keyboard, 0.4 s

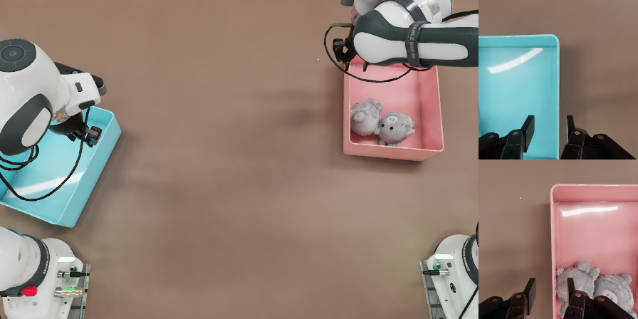R 291 857 565, 8 100 -1, 99 -8 -11, 38. L -380 855 364, -7 100 2, 94 8 -34, 39. Camera 1040, -1 94 34, 100 1 0

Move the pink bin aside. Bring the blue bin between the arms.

R> d4 f40 s5 L> f39 w1
